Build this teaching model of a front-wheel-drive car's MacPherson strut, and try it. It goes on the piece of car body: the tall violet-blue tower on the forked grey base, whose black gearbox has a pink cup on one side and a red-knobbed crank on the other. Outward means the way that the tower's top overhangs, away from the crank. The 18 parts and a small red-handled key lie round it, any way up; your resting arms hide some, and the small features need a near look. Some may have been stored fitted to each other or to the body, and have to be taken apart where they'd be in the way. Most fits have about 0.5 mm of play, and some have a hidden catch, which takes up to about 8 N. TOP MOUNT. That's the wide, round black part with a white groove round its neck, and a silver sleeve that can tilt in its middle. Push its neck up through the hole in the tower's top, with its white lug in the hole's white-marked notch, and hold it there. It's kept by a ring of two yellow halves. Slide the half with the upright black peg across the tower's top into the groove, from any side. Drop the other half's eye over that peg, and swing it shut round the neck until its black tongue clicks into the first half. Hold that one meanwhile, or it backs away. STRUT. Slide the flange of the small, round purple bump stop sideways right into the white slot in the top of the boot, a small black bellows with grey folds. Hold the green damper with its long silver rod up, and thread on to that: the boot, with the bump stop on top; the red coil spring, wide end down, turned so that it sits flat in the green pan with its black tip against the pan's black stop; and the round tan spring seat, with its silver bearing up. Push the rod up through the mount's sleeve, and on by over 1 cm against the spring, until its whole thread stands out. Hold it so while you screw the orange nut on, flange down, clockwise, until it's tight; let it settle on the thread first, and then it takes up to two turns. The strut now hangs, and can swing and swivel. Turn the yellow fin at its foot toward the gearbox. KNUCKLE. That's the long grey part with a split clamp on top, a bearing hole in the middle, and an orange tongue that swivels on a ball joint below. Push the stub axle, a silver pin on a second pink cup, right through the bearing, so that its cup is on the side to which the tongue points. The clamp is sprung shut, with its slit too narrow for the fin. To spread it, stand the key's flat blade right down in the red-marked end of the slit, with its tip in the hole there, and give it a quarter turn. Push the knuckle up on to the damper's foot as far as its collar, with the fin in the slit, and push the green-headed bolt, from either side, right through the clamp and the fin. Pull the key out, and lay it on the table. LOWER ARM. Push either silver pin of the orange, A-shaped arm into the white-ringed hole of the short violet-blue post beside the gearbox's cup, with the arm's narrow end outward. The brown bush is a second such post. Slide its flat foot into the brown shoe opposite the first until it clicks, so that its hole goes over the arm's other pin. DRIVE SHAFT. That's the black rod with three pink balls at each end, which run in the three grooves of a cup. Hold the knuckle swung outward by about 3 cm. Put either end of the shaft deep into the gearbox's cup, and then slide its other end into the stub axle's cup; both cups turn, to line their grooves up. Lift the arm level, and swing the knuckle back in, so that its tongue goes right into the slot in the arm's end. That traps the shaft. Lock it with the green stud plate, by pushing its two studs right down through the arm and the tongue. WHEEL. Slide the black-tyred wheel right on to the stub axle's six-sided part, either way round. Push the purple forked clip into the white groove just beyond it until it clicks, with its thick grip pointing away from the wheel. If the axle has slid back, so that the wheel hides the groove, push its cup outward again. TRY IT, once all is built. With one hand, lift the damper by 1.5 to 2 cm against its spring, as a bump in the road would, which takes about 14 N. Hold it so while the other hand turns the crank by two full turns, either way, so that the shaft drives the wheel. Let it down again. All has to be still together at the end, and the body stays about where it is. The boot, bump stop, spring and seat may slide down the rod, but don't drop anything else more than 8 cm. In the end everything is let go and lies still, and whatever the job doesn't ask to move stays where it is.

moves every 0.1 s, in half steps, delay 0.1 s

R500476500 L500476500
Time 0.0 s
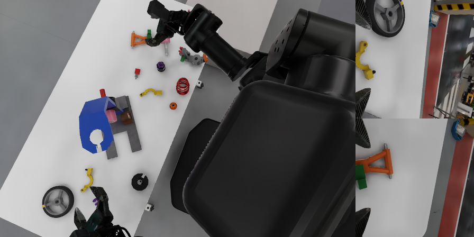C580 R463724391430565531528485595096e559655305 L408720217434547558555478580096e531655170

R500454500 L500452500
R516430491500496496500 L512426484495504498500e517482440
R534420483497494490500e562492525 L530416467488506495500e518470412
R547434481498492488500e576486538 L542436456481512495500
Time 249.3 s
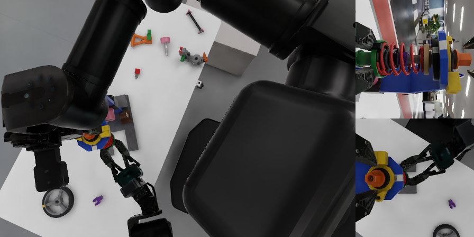C580 R437655266500600500402500481043e493582325 L437694264439509579579503561026e496643146

R500484500
R498484501
R498484501
R498490501
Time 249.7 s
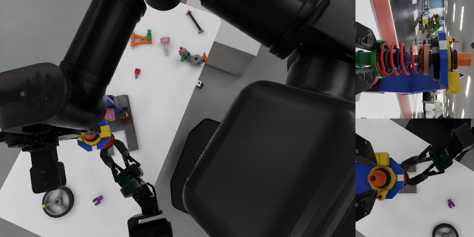C580 R437653266500600500402500481043e493580325 L437694264439509579579503561026e496643146

R498496501
hold
hold
L500500500500500500522
L500500500500500500522
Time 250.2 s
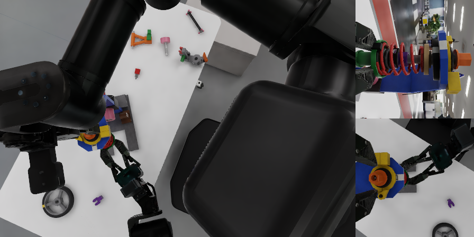C580 R437652266500600500402500481043e493580325 L437694264439509579579503561026e496643146

L497500499502500499520
L493502495500498500509
L493504495
L494504497
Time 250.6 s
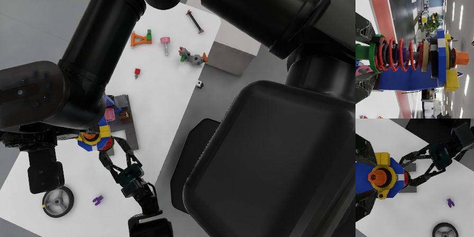C580 R437652266500600500402500481043e493580325 L438694265439508579580503561046e497643146

L496504497
L496504497
L499502498
L499502498
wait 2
R501478502 L511500487
R501458502 L520500475
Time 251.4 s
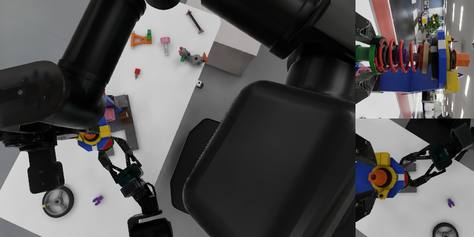C580 R437651266501600500402500481043e493580325 L437694264439509579579503561046e497642146

R501478527498514505500 L536494462498502501500
R507510553495526507500 L545490454498506501500
R510522547496520505500 L538494465
R512528542496518505500 L532482480492512507500
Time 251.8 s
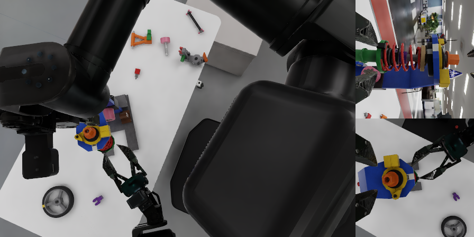C580 R437649273497600498400497493043e496579330 L443692257440508580580504560046e497638139

R512536546494522506500 L537462489488520511500
R511538549495522503500 L531462490488518511500
R512538546496522505500 L532462491491518512500
R512540551495524507500 L536460491489522513500
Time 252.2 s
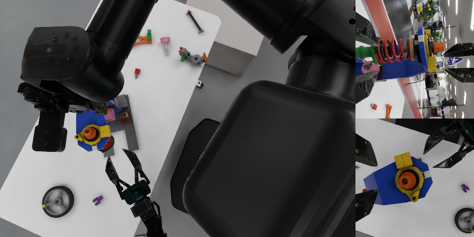C580 R439655283493600495401493509043e501585337 L449685254449510585586514550046e495630132

R512538546496522505500 L529466491488518511500
R513538548495522503500 L529464495489518513500
R512540551494524506500 L537460497489522513500
R511538549494522506500 L530464497491518512500
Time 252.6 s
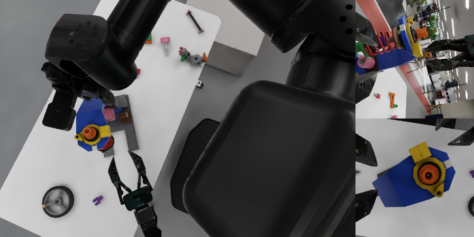C580 R441662293488599494404490526043e508593343 L455677253460513591590526536046e491620126

R514540545494522506500 L531468503489518513500
R512542551494526506500 L539470508487522514500
R514540545495522503500 L532470508491518512500
R512538546495522503496 L535476513491518512495
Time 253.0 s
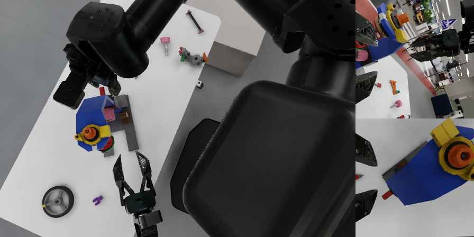C580 R442670304482598493411487543043e517601348 L462671254472517595591537521046e488612123

R511540553494526506500 L545478523489522513495
R513538548496524505500 L538478523491518512500
R515540547496522505500 L540482530491518512500
R511542549494524506500 L550490541487520514500
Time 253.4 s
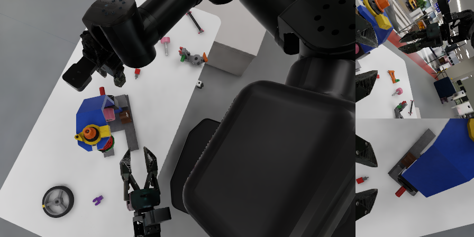C580 R444677314477597493420485558040e525609351 L470667258484522596589546505043e487609122

R515538547494522506500 L546486541491518512500
R515538544495522503500 L548486544494518510500
R513540548493524504500 L550494548491518512500
R513540548494524506500 L551492550492518511500
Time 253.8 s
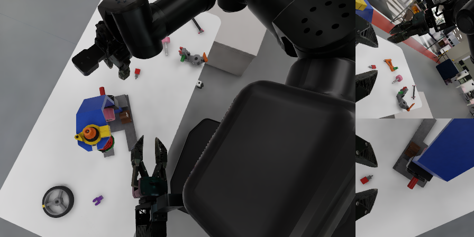C580 R446684324472596494431484571040e534617351 L480666267494529596584554489042e486613125

R515542547496524505500 L553490551492518511500
R515544547493524504500 L553492551491520512500
R511540544493522504500 L552488549492518511500
R513542548494524506500 L541490541494514510500
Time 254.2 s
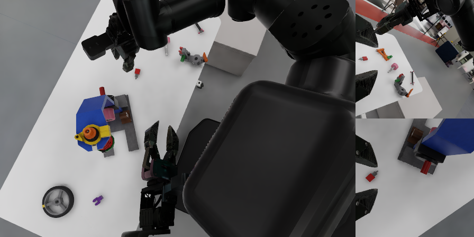C580 R448691336467594496446484582040e542624349 L490665277504536593576560473042e485622131

R511544549494526506500 L540494535495514507500
R514542542493522504500 L531496526496510505500
R512540542494522506495 L515496515
R510542551494526506495 L507498505
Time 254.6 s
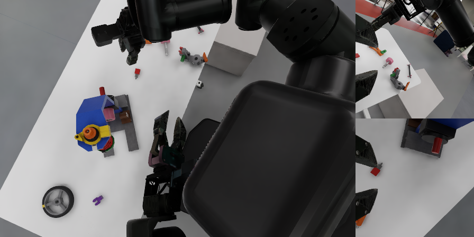C580 R450699346463593499461485591039e548630346 L496664283510540591570562466042e484629137

R512540542493524504500e520520487
R510538543494524506500
R509540552495526507500
R511538544494522506500
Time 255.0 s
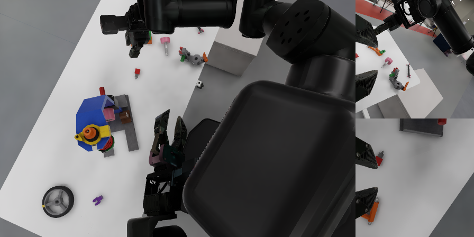C580 R451706357459591503479487597035e552634343 L497664283510540591570562465042e484629138

R512540542493522504500
R509540550494526506500
R508538544494524506500
R508538544494524506500
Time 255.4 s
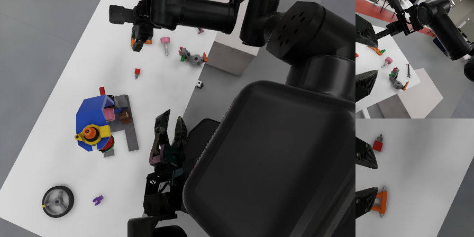C580 R454713368457590507496490599035e554638339 L497664283510540591570562465042e484630138

R509540550495526507500
R511538544494522506500
R510536538494520506500
R505530538496520505500
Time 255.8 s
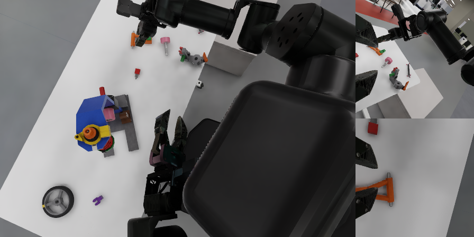C580 R456721378454588511513494599035e553641336 L497664283510540591570562465042e484630138

R504526532496518505500
R498518526497514504500
R497512520497510504500
R496508514497508504500
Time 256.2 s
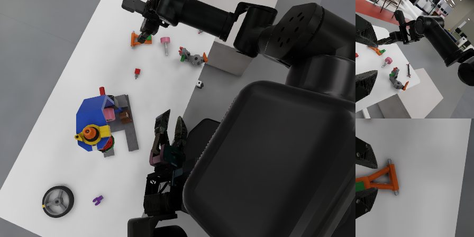C580 R458726384454588514524497597035e551642334 L497664283510540591570562465042e484630138

R498508513499506503500
R495508512499506503500
R497508511499506503500
R497506511499506503500
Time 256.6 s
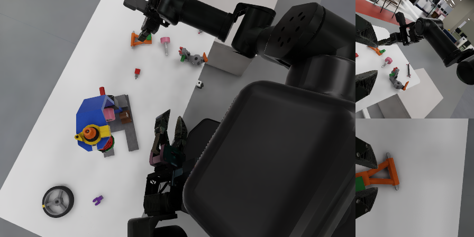C580 R458728387454587516529498596035e550642333 L497664283510540591570562465042e484630138

R497506511
R495504507499504503500
R495502503
R495500498
